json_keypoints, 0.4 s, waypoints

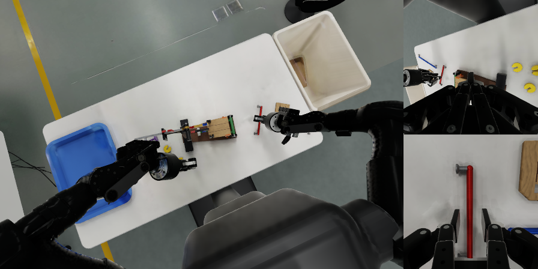R 312 -269 32, 28 -2 -96, -47 -88 -11, 30. L 223 87 237, -19 -48 -86, 10 86 -50, 0. Camera 235 51 926, 11 -4 -99, -33 -94 0
{"right": {"points": [278.1, -265.7, 146.6, 323.6, -246.7, 34.4, 300.2, -290.7, 28.7]}, "left": {"points": [245.9, 144.8, 340.4, 224.5, 96.1, 232.4, 222.5, 78.9, 242.4]}}

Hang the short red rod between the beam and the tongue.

{"right": {"points": [280.6, -265.0, 133.4, 326.3, -245.9, 21.2, 302.6, -290.3, 15.4]}, "left": {"points": [245.7, 144.7, 340.5, 224.5, 96.1, 232.4, 222.5, 78.9, 242.4]}}
